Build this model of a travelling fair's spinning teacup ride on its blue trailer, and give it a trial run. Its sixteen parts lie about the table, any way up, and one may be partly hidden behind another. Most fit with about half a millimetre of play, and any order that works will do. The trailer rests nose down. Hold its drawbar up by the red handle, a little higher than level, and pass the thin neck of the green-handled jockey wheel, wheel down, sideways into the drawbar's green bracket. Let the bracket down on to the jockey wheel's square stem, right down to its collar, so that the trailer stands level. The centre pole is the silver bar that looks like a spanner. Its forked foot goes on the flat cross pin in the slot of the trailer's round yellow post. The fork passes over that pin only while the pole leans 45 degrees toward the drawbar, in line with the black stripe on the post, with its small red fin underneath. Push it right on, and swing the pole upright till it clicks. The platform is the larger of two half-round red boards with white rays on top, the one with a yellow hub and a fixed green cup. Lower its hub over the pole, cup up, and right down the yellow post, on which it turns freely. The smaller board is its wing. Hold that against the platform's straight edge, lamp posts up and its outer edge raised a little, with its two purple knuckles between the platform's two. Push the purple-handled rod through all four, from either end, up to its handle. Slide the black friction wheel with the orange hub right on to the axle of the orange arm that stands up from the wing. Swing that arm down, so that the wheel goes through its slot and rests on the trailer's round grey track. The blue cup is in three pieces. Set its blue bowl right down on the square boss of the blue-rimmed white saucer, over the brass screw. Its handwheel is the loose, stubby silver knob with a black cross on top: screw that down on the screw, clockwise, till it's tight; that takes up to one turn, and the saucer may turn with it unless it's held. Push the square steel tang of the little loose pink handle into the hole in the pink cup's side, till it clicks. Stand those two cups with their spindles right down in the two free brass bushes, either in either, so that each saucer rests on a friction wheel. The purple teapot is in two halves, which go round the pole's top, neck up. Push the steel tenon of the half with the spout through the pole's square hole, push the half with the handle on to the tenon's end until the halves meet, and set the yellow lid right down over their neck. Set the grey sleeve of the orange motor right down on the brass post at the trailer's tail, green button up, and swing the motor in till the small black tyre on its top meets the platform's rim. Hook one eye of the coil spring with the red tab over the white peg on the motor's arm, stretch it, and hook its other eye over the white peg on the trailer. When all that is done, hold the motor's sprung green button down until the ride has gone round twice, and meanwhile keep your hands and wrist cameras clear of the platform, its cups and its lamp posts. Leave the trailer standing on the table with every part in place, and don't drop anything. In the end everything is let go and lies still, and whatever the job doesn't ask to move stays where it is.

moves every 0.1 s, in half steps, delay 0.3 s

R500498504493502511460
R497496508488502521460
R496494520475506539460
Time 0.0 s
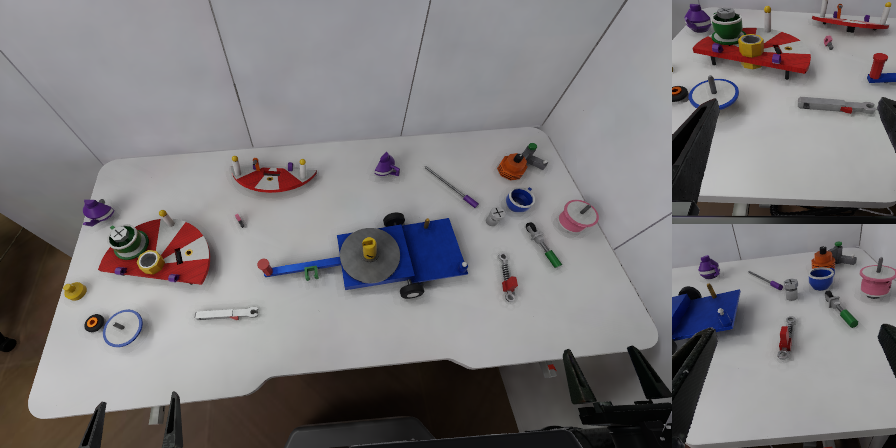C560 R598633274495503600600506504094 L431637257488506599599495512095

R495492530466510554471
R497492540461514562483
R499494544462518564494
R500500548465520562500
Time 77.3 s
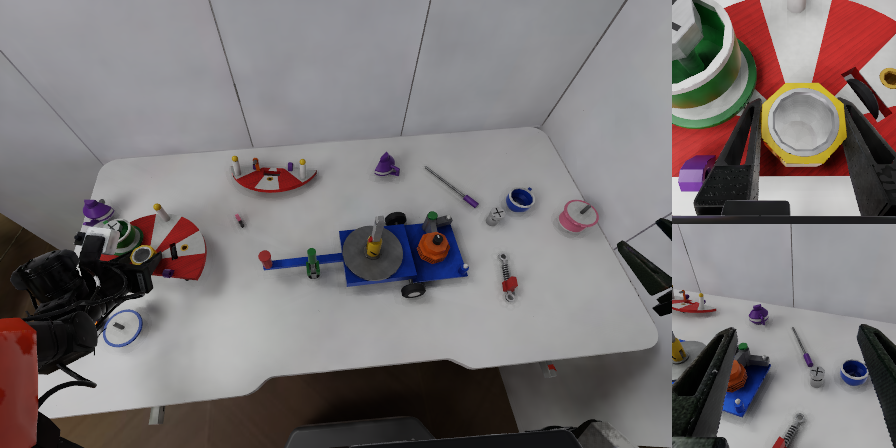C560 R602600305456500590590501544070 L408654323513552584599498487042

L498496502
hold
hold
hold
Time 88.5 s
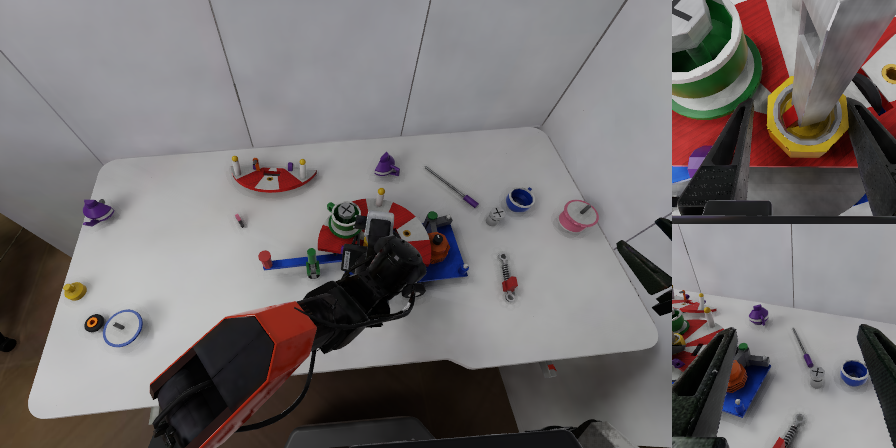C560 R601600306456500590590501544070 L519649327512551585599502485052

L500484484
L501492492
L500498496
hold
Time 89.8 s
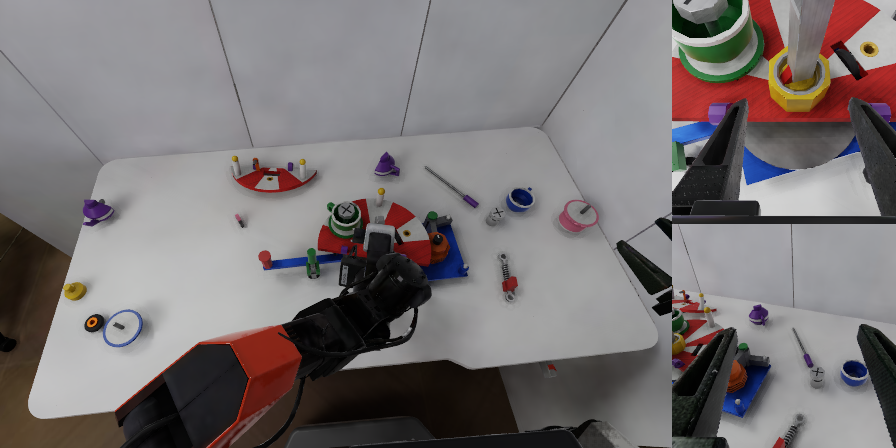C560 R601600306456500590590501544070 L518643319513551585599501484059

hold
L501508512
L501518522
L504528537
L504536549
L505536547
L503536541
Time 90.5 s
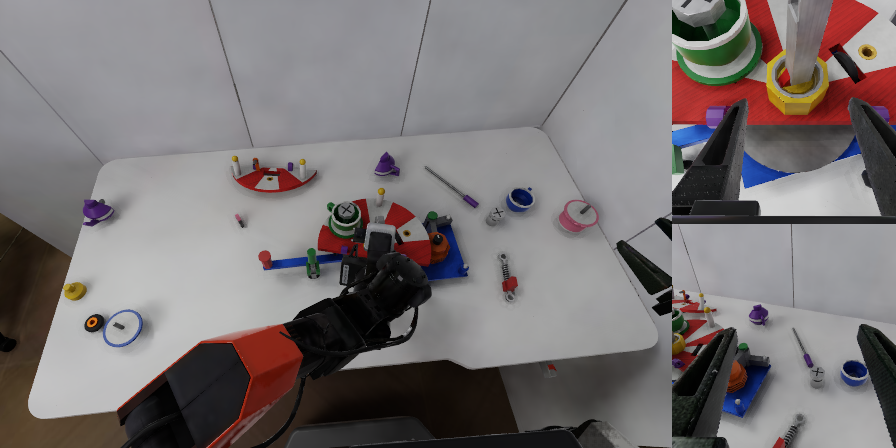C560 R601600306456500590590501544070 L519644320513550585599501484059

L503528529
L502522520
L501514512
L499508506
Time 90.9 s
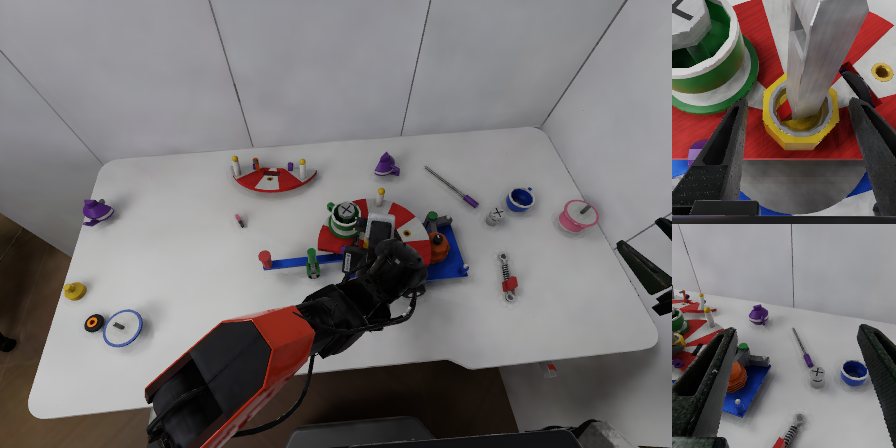C560 R601600306456500590590501544070 L520648327513550585599501484059

L500504504
L502502504
L502502504
L500504502
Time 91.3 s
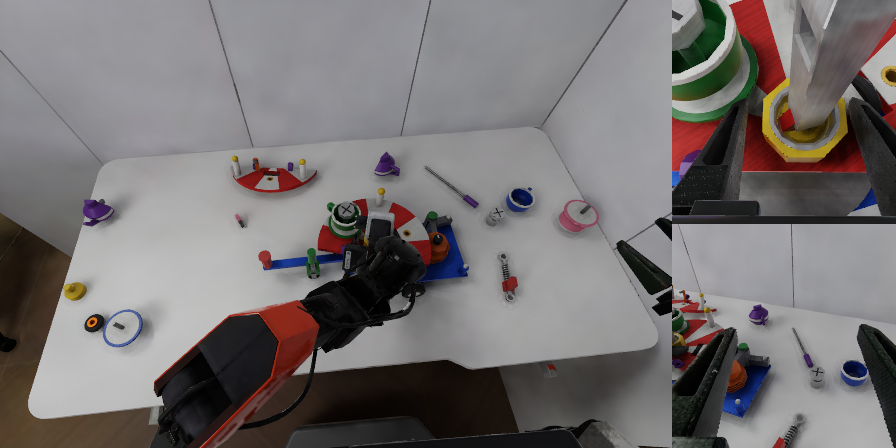C560 R601600306456500590590501544070 L520650329513551585599501485059

L500504502
hold
hold
hold
hold
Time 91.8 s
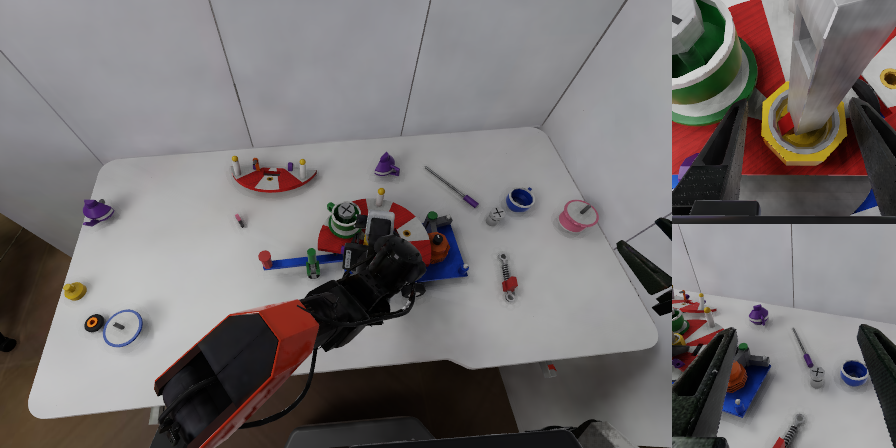C560 R601600306456500590590501544070 L520650329513551585599501485059

L500500500498500500478
L500500500498500500478
L500500500500500500487
hold
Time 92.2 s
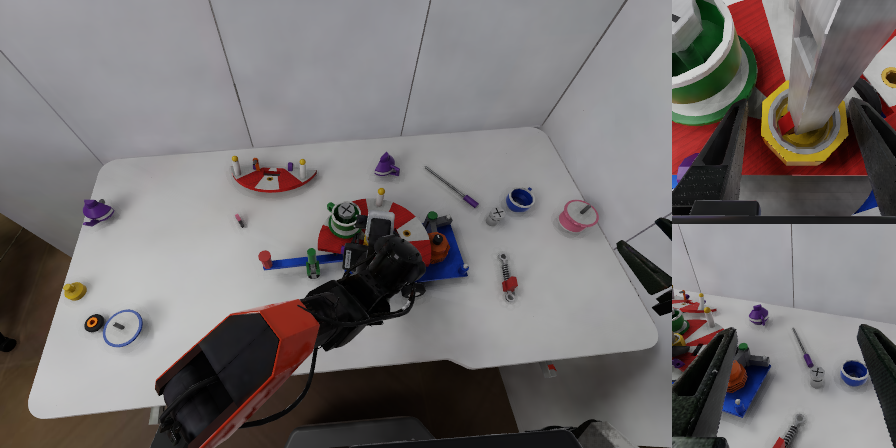C560 R601600306456500590590501544070 L520650329513551585599501484055

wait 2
L500500500500500500506
hold
L500500498500494500500
L500500498500488502500
L500500498500478502500
L500500498500472502500
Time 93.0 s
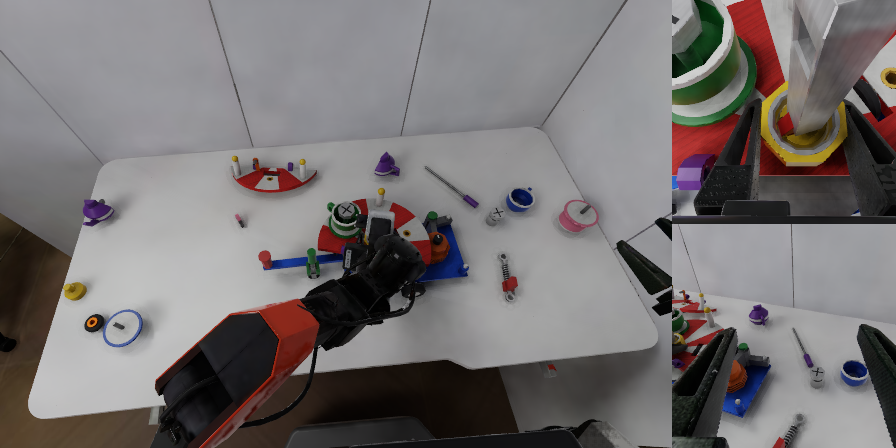C560 R601600306456500590590501544070 L520650329513551585599500485042

L500502498500474504500
L502504496500478504500
L502504498500484502500
L502504498500490502500
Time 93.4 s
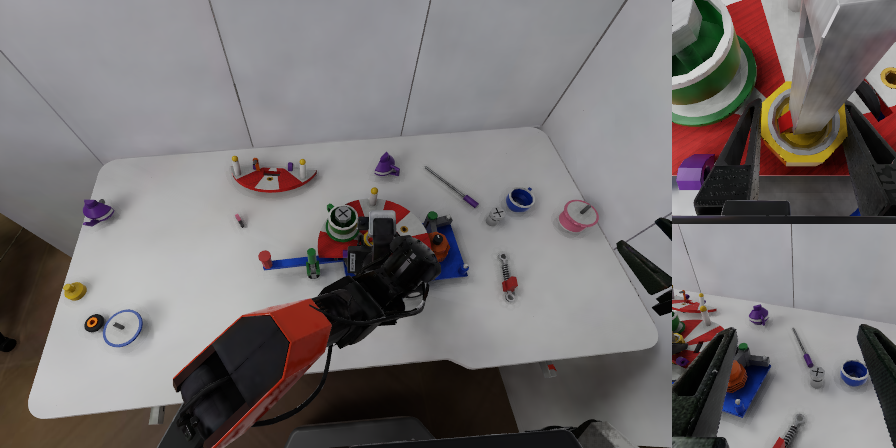C560 R601600306456500590590501544070 L520650329500551586600500500042

hold
hold
hold
hold
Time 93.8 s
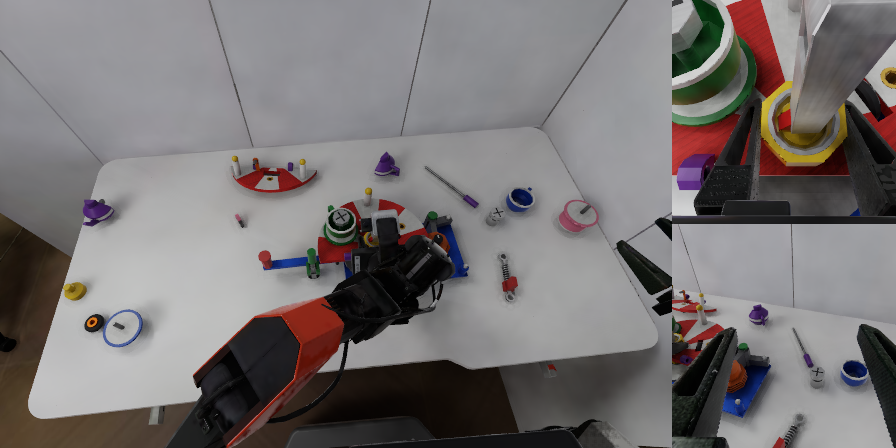C560 R601600306456500590590501544070 L520650329491551585599500511042

L500500500500500502514
L500500500500500502511
L498500498500500500507
hold
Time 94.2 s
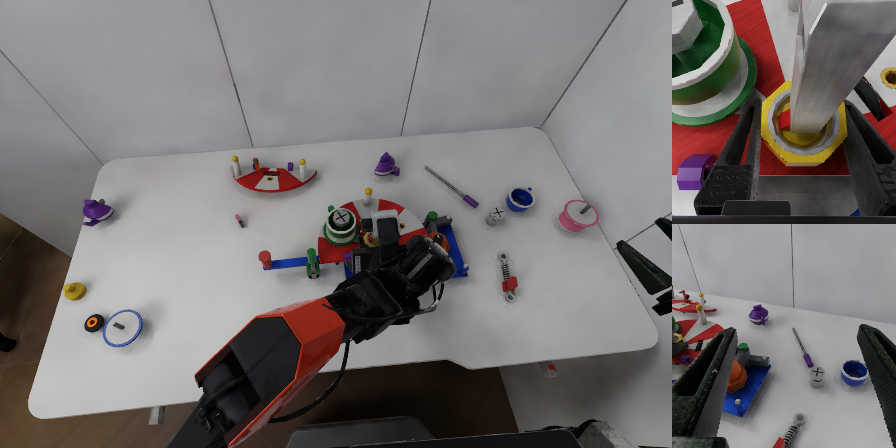C560 R601600306456500590590501544070 L520650329490551585599501511044

hold
hold
L501486488
L503476474
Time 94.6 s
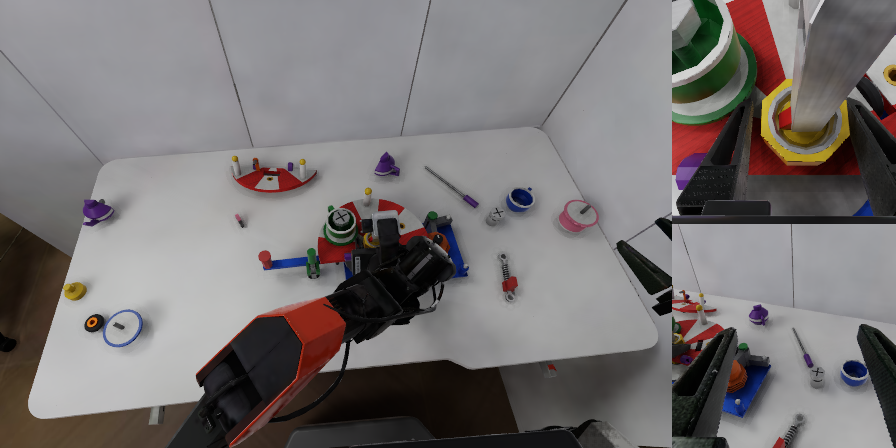C560 R601600306456500590590501544070 L520651329490552585599502511053

L505466458
L508464449
L509470459
L507476471
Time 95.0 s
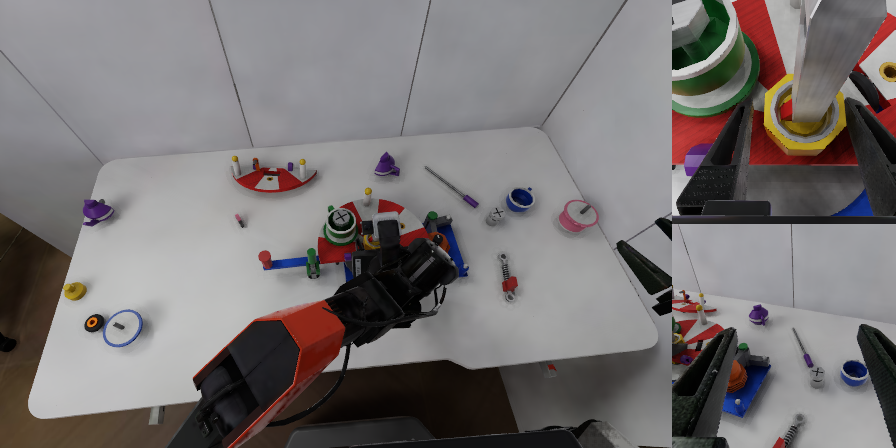C560 R601600306456500590590501544070 L520650328490551585599501512053

L504486486
L501492494
L500496498
hold
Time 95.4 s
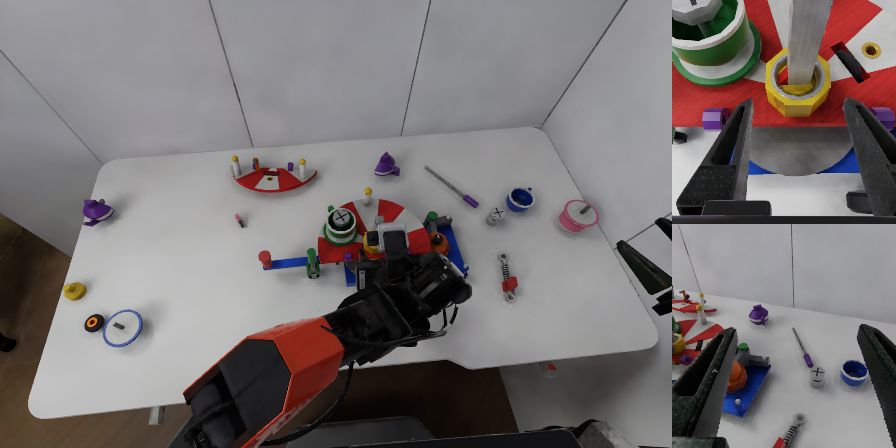C560 R601600306456500590590501544070 L521645320490552585599501511053

hold
R510502517496502502461 L487488488500500500479
R520506537492504503461 L474478477498500500479
R530526572477504503474 L439454471496500498487
R533546598466506502493 L409434469494500497500
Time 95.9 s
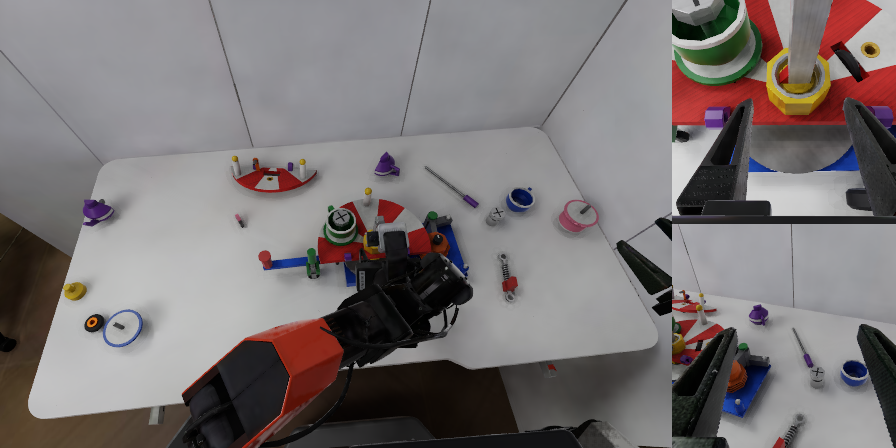C560 R602600306456500590590501544063 L521644319490552585599501511049

R520568607454502497500 L401424519491500493500
R504582603451496490500 L405422574491500489500
R486586601451490486500 L403434610493496489500
R478586604454486483500 L398452615493496493500
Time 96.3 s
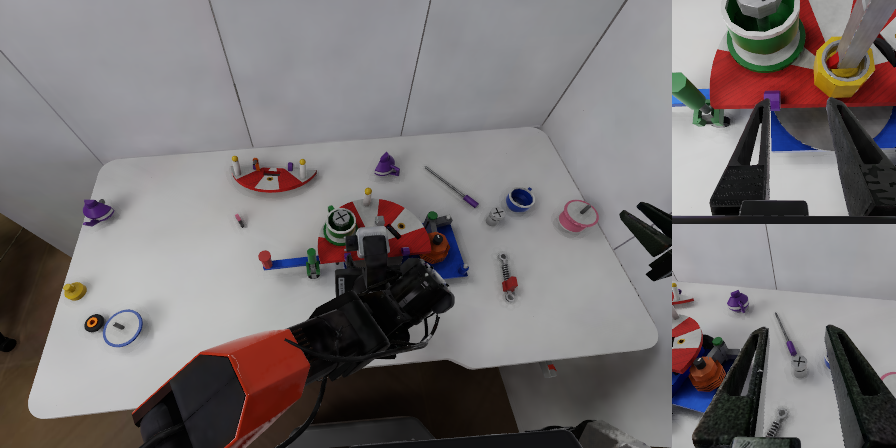C560 R608606320461516591592507538031 L510639314491556582600504509032

R466588601458482481500 L395456611495496493500
R461590598460482479500 L389456604499498494500
R450596585463478476500 L383454593502500496500
R441600576463476474500 L375452586504500498500
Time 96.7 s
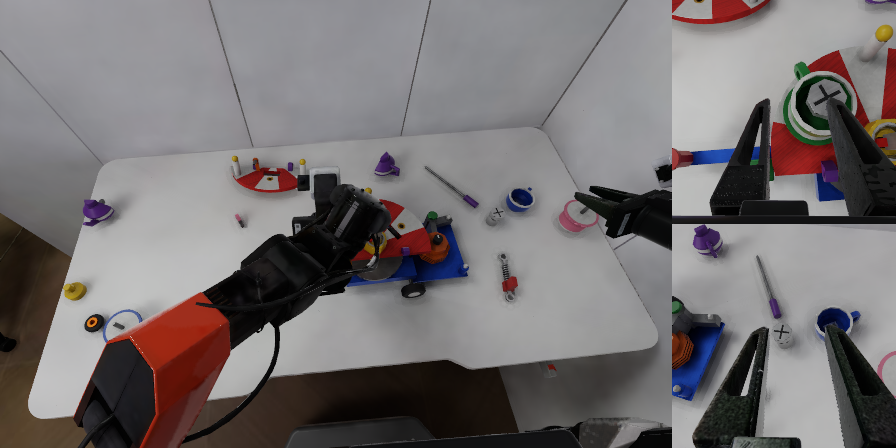C560 R607623339461548579591509540031 L495627331497561579600499505032

R435602559465474472500 L370448576506500499500
R430604546467472472500 L367446567508500499500
R438588529472476477500 L363446557510500501500
R447576520478480479500 L361446550512500503500
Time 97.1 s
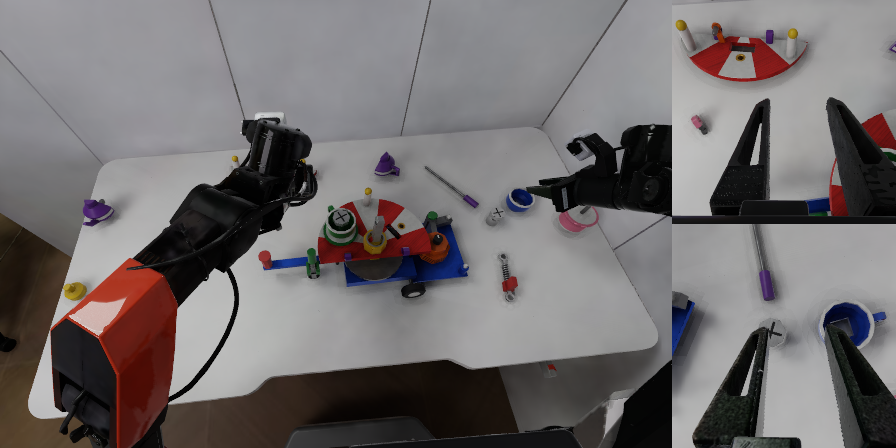C560 R598641355463573558586504550031 L477617347503560580600496499032

R467550510485486486500 L373484558512500503500
R475530507493490491500 L387522570512500503500
R490514503496496496500 L425586574
R498504502 L456628571
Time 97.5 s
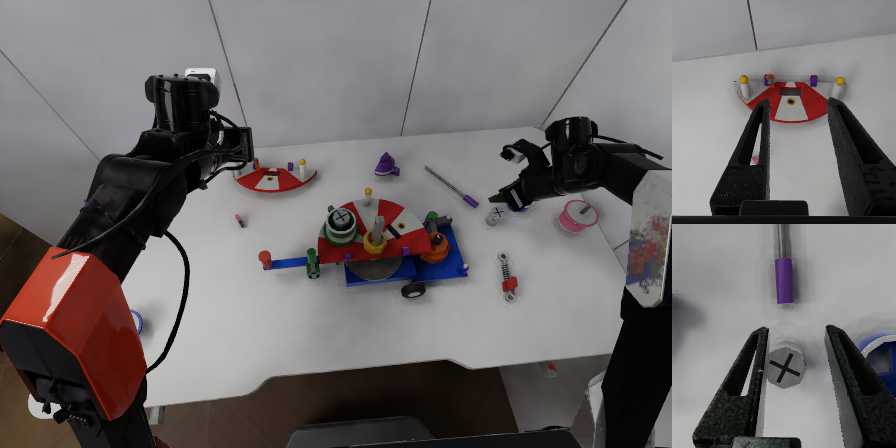C560 R588658360469587538578501562031 L455605357506553585600498494032

R500502500 L481656560494498501500
L490660551494500501500
L492658535494502501500
L491654527
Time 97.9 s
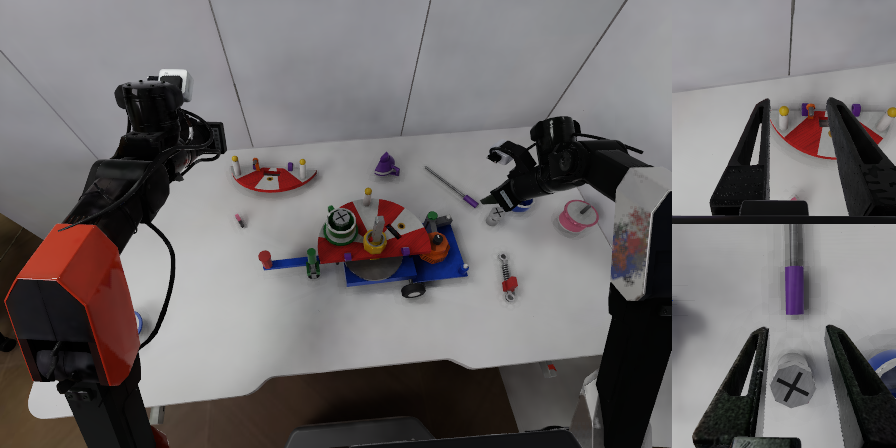C560 R585660361470589536577500564031 L443617370505547588600499495032

L490636513494500501500
L491618505
L492584501
L492556499
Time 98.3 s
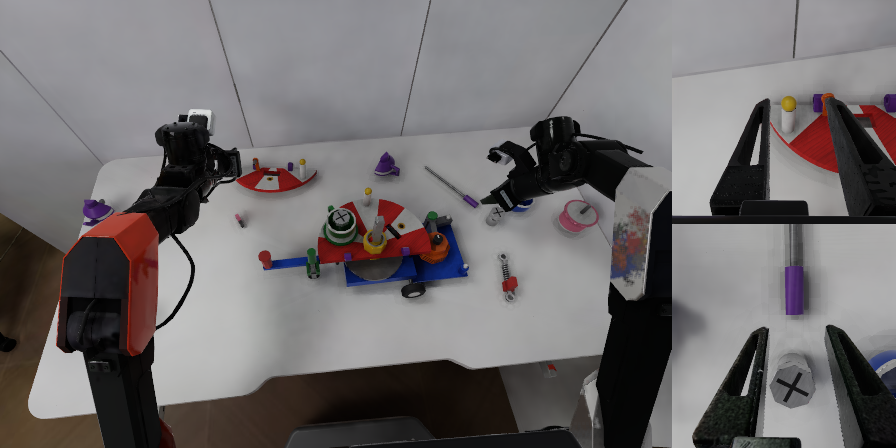C560 R585660361470589536577500564031 L442641377505547588600500494032

L494530499
L498514500
L498506502
L498506500
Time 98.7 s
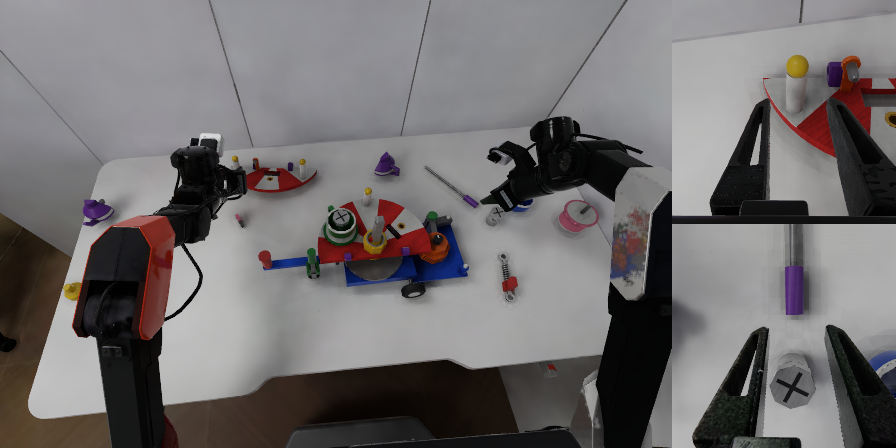C560 R585660361470589536577500564031 L441655377505549587600500494032

L498506500
L498506500
L498504500
L498504500
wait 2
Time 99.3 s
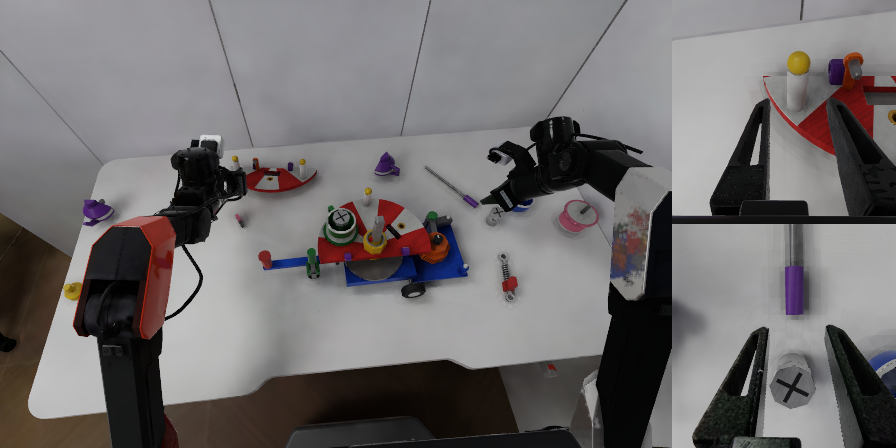C560 R585660361470589536577500564031 L441655377505549587600500494032

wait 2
R496510504 L501504510
R493520507 L502510520
R486538513 L504522535
R482550516 L507534543
R482546514 L507538541
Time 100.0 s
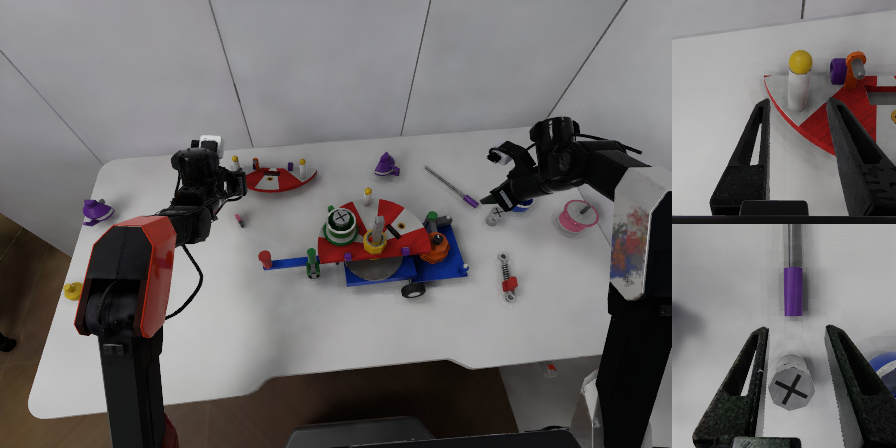C560 R585661362470588536576499564031 L441656378505549587600500494032

R487538511 L504540533
R491524507 L502534520
R493514505 L503526512
R496506502 L501516506
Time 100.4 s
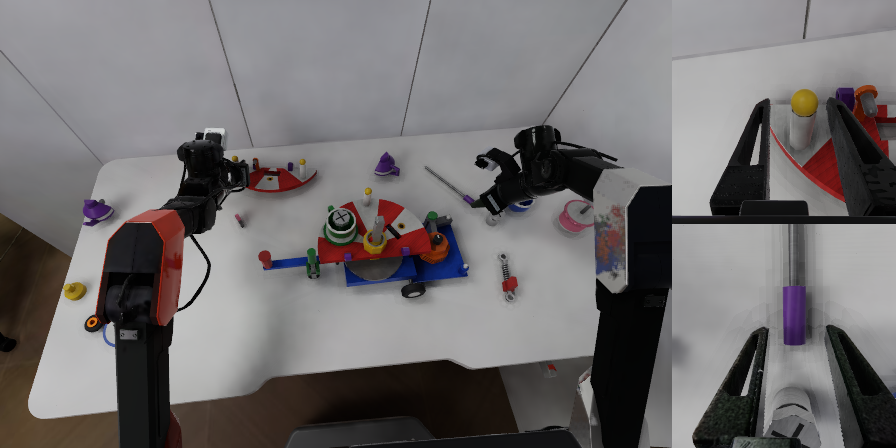C560 R583669364470589536576500565031 L441658385505548588600500494032

R496502502 L502508502
hold
hold
hold
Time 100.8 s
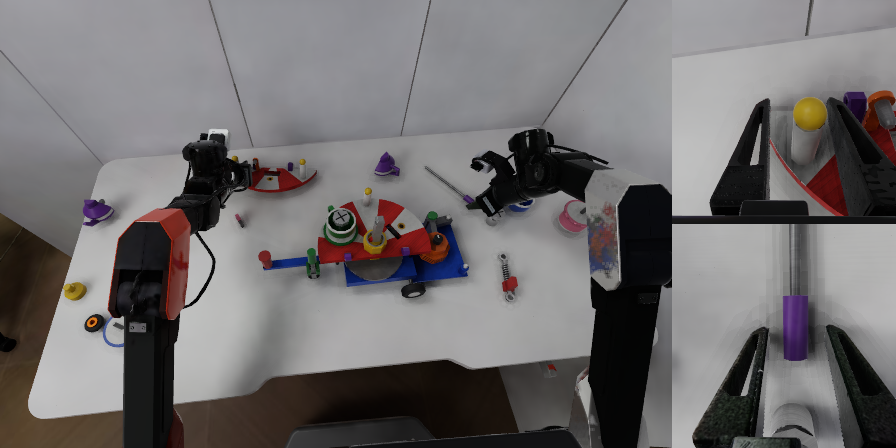C560 R582671365470589535576500565031 L441662388505549587600500494032

hold
R498500500500500500468 L502500500500500500468
R500500500500500500468 L502498500500500500468
R500500500500500500482 L502500500500500500482
R500500500500500500487 L502500500500500500487
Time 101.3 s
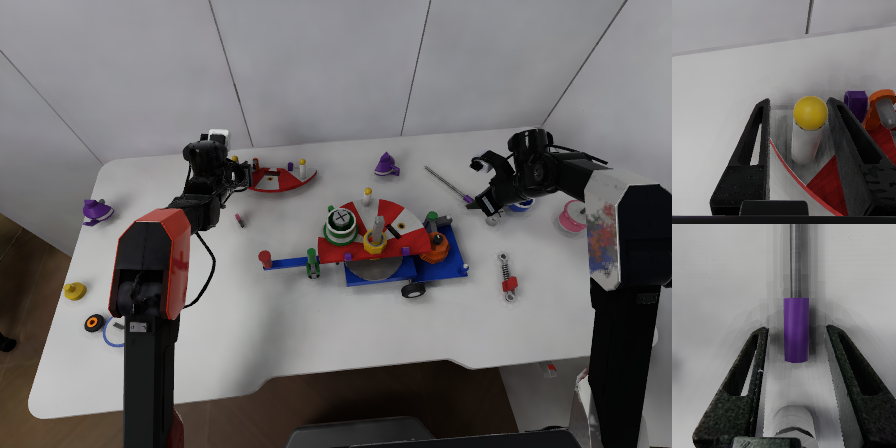C560 R582671365470589536576500565025 L441662388505549587600500494026

R500500500500500500487 L502500500500500500487
R500500500500500500487 L500500500500500500487
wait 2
R502486500 L500482500
R506472501 L500464500
R506456501 L500448500
R504446504 L498432504506500501490
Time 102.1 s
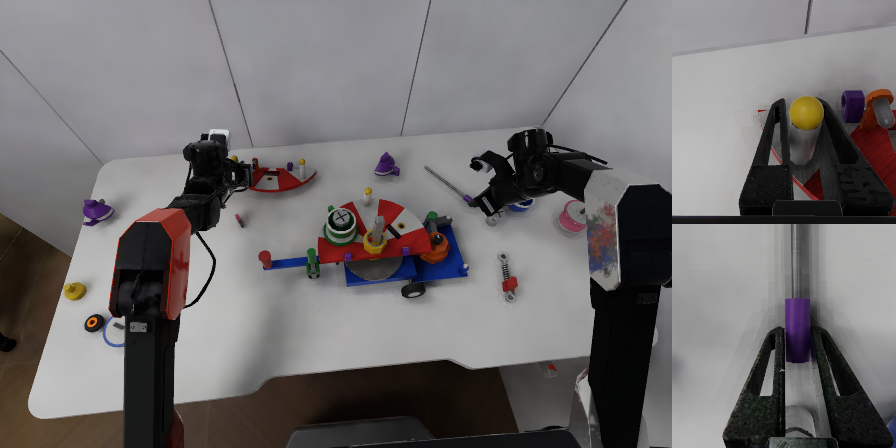C560 R582671365470589535576500565013 L442662388505550587600500494014

R501450506 L497432506510500499490
R502464504 L498442504508500499490
R502482502 L498462502
R504490500 L498472504
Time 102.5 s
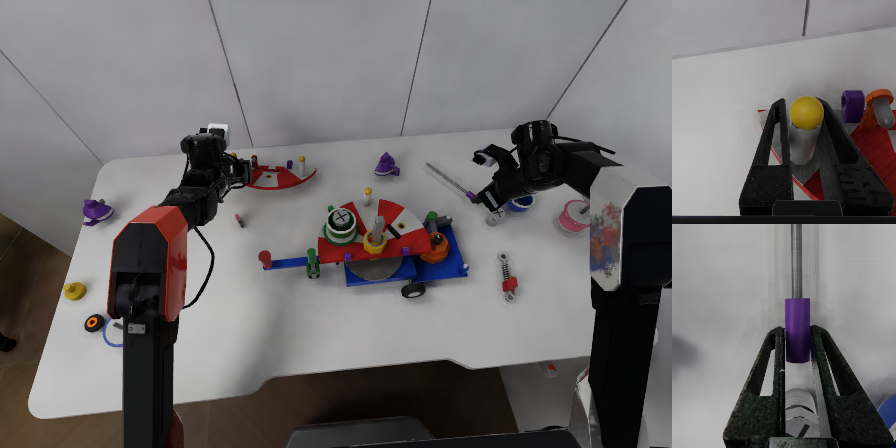C560 R581665365470589534576501565013 L442658387505552585600501494014

R504492500 L498478504
R504494500 L498482502
R504494500 L496482502
R504494500 L496482502
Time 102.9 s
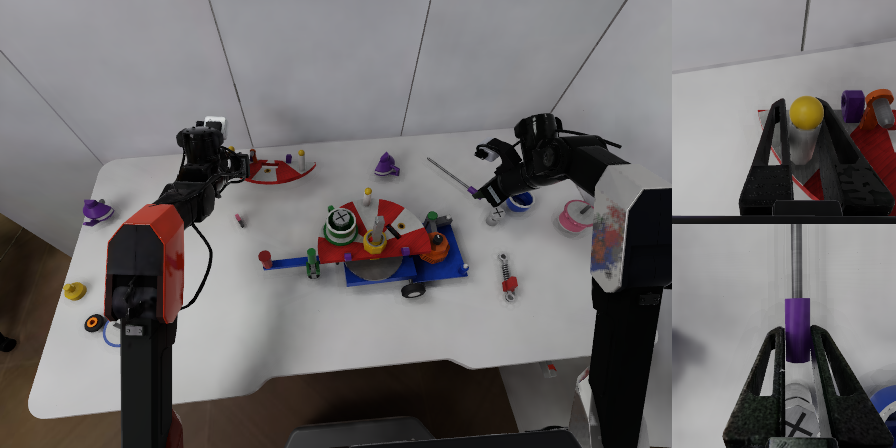C560 R581662365470589535576500565013 L442654387505551586600501494014

R502496500 L498482502
L498488502
L500494502
hold
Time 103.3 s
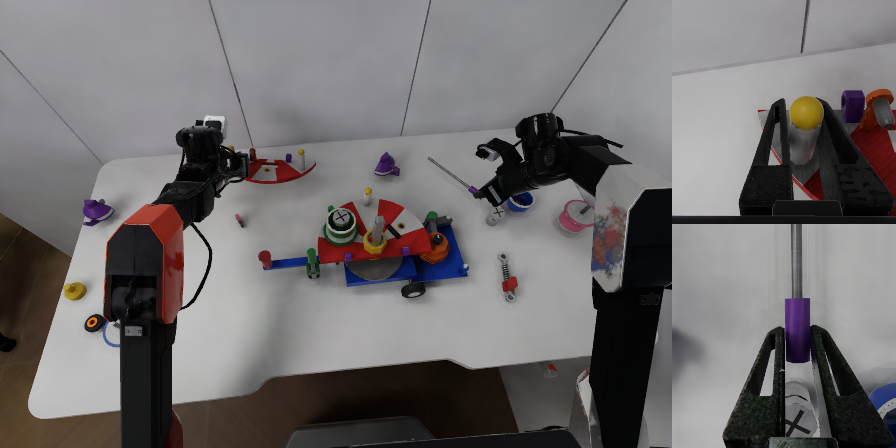C560 R582662365471589535576500565013 L442653387505551586600501494014

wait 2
R499486488498490498490 L506490483
R499474476496478496490 L514478467496502500490
R495444453496460496490 L524452428494506501490
R494424433496444498490 L534428399492508501490
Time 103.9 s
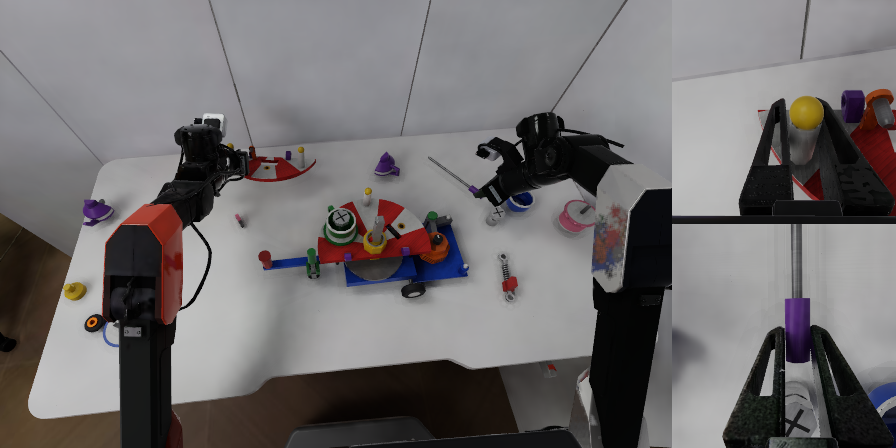C560 R582662365470589534575500566013 L442652387505550587600500494014

R493426417498438502490 L546408382494506501490
R494440411500436504490 L556394384498502500490
R491480406497436508490 L578384402502498500490
R484508408499438512490 L594382418502498500490
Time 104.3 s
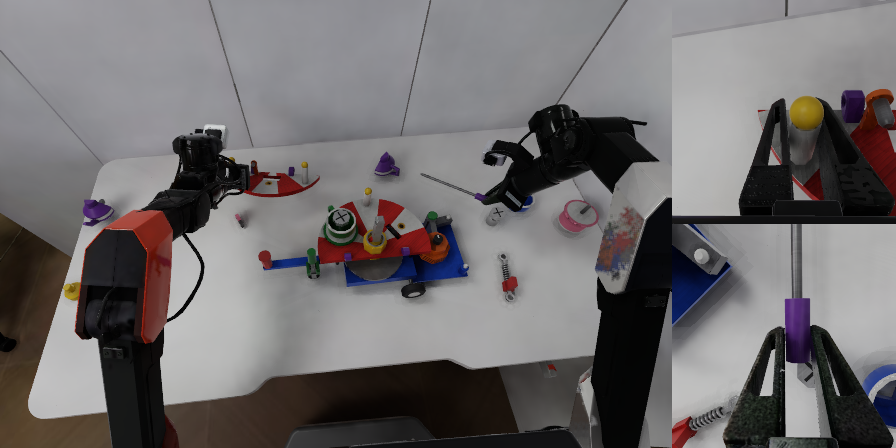C560 R580652353463591520549501587013 L445649373507557582600500492014

R478524415497452512490 L603382427504498498490
R470526426497462510490 L603388427506496499490
R473516453501476506490 L594392420506496501490
R477510469500486504490 L589394412506498501490
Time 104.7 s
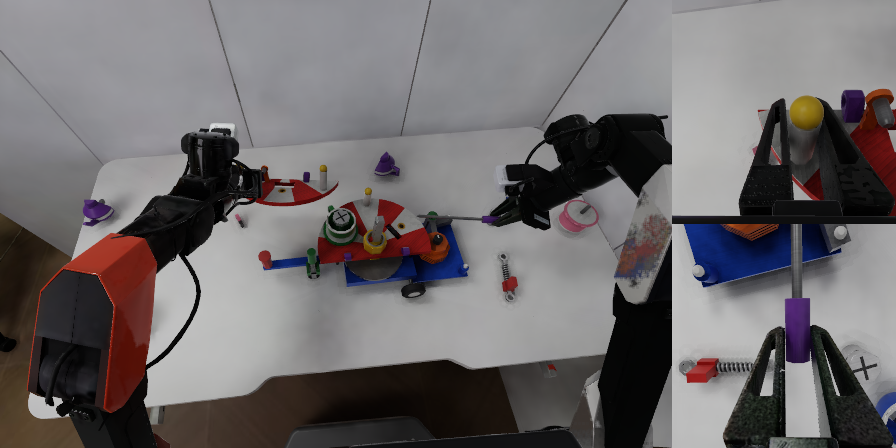C560 R578648336453588502505501600013 L457632356502560580600500497014

R487504486500492502490 L582400403510496497490
R494504495 L578408396515496496490
R496502500 L591456394521498492490
R496502500 L605496395530498487490
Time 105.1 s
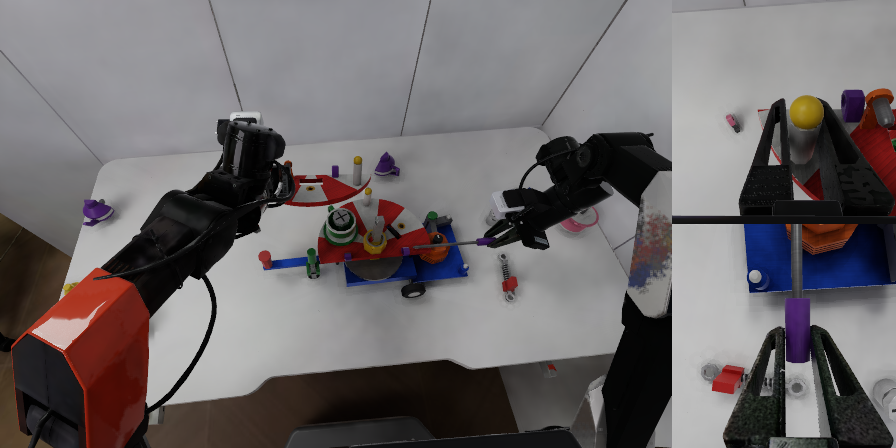C560 R574650327450586495491501600013 L472614342496558581600501505014

R496504498 L598542386528502483490
R496504498 L584560379526504481490
L559576386522502486490
L548590399515504492490
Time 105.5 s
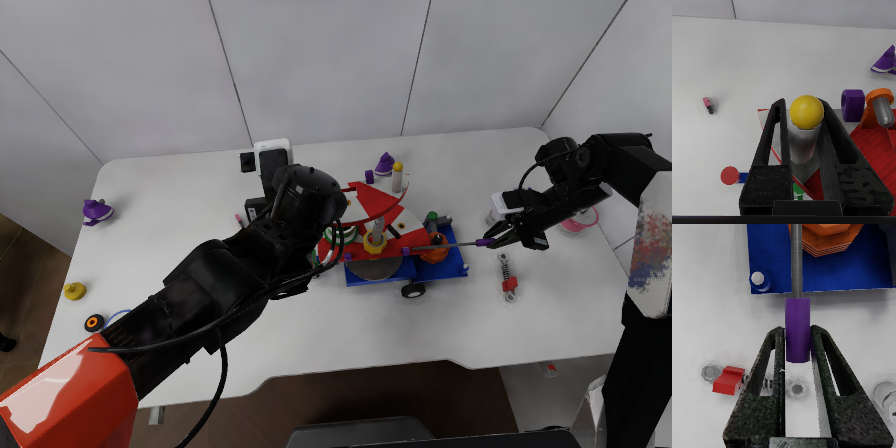C560 R574650327450586494490501599013 L486608325492543590599492513014

L543612441499506510490
L543628479487506525490
L531620512485502528490
L519610524485500528490
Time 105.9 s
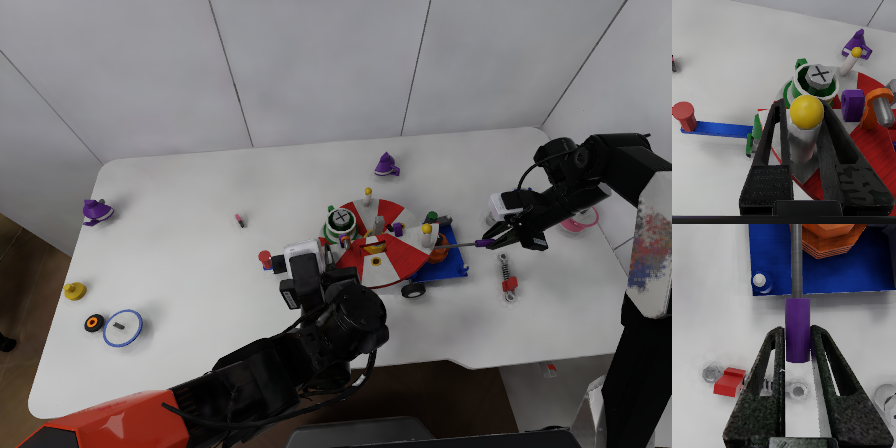C560 R574651327450586494489501599013 L496623307494532595598482512014

L509580523488500521490
L504554521493500511490
L501528512497500506490
L497516506
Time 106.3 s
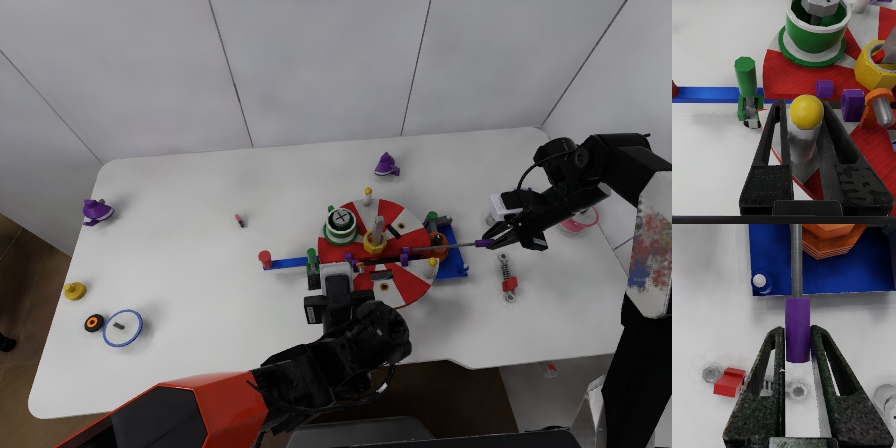C560 R574651327450586494489501599013 L501641307491538592599497511014

L498510502
L498506502
L500506502
L500506502
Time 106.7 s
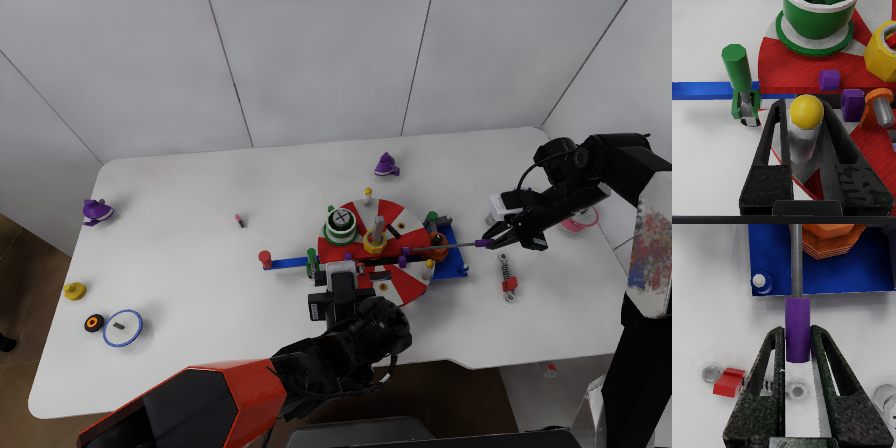C560 R574651327450586494489501599013 L502645309490539591599500511014

hold
hold
hold
hold
hold
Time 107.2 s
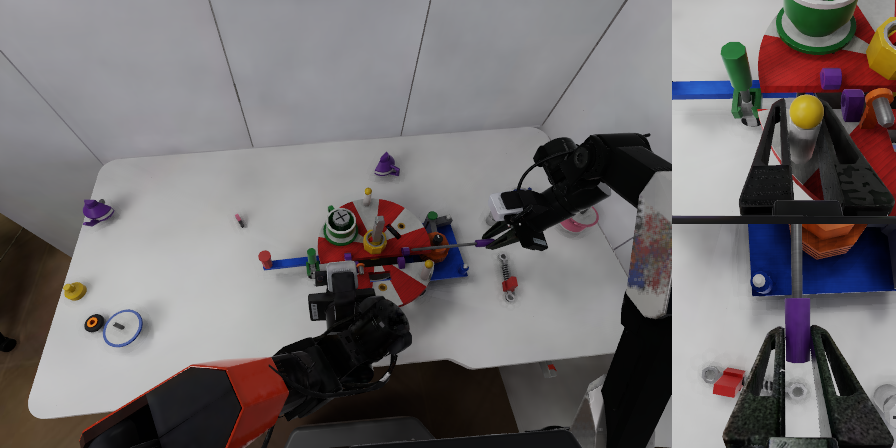C560 R574651327450586494489501599013 L502646310490539591599501511014

L500500502
L499500506
L499500510
L500500514
L498502516
L498502516
L498504516
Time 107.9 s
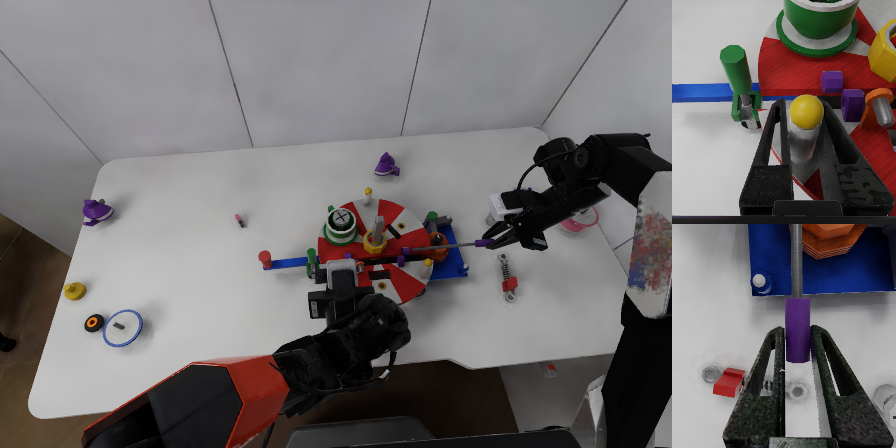C560 R574651327450586494489501599013 L501646311490539591599501511014

L498504516
L499502510
L497502506
L500500502
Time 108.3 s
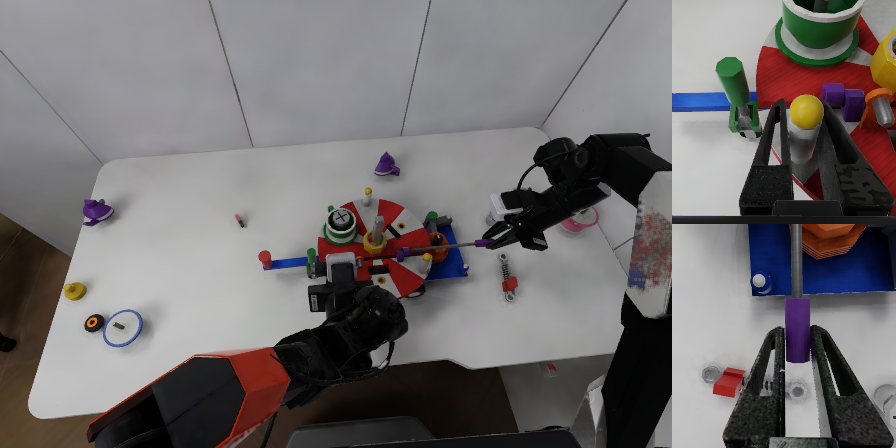C560 R574651327450586494489501599013 L501646314490539591599501511014

hold
hold
hold
L502500498502500498490
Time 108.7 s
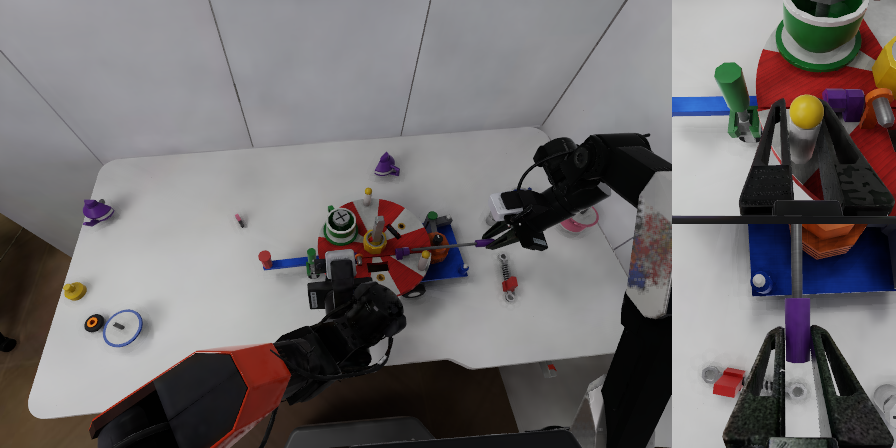C560 R574651327450586494489501599013 L501647315490539591599501511014

L504502498504502496490
L502504496508502499490
L502502496512500501490
L502502496510500501490
L502502498506500501490
hold
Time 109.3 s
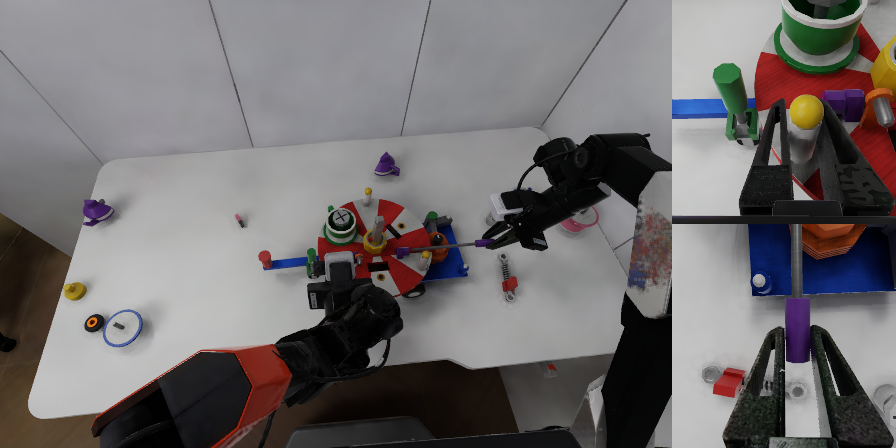C560 R574651327450586494489501599013 L501647315491536593599500510014

hold
hold
hold
R502500498500502500490
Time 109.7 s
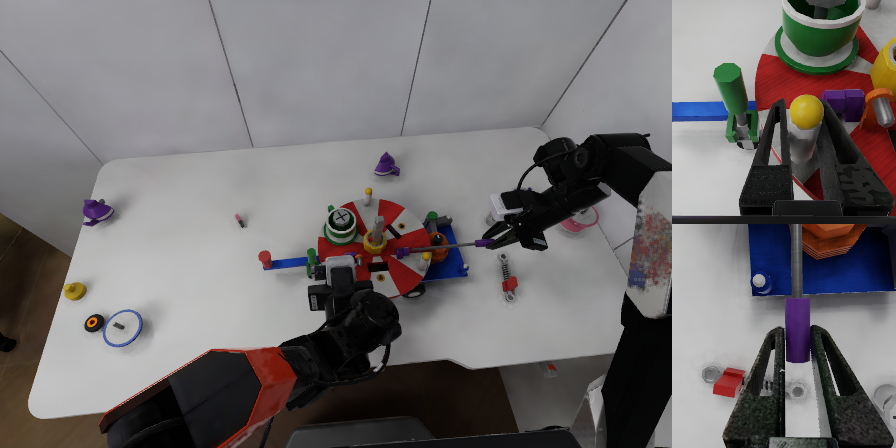C560 R574651327450586494489501599013 L501647315490533594599500510014

R504502498
R504500496
R504498498502504500490
hold
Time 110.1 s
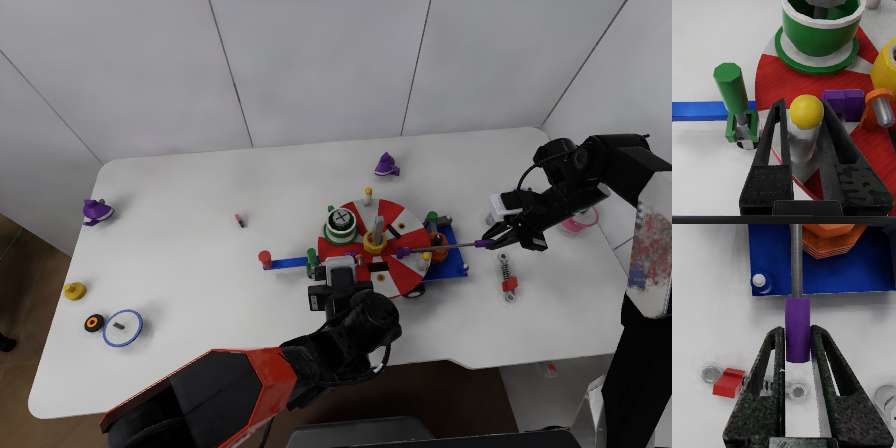C560 R574651327450586494489501599013 L501647315490533594599500510014

hold
hold
hold
R498500500500498502490
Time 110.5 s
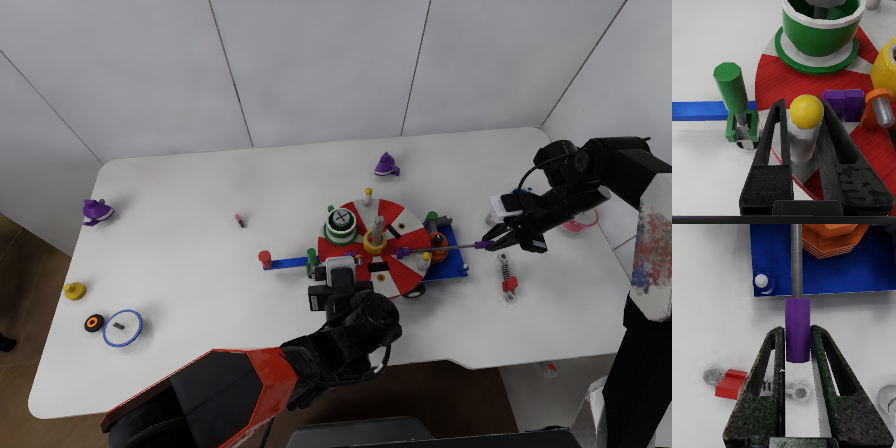C560 R574651326449586494490501599013 L501647315490532594599500511014

R496502500
R490502499
R486502496
R486502498
R484500496
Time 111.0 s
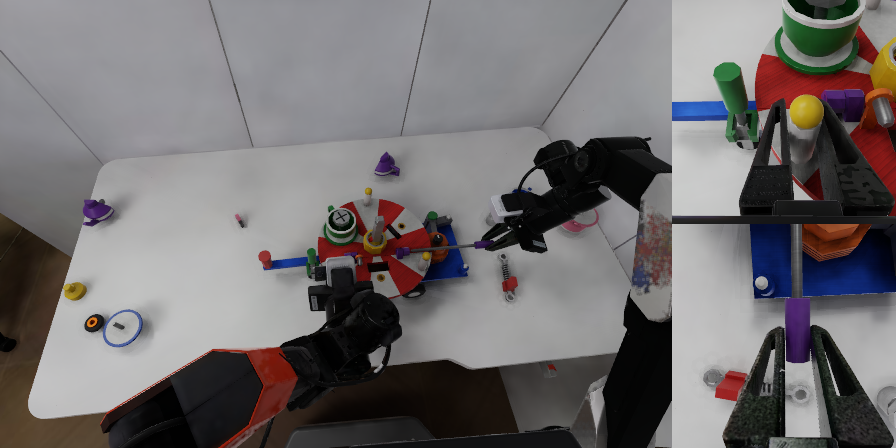C560 R573651326449586495490500599013 L501647315490532594599500511014

R482500498
R484500498
R484500498
R484500498
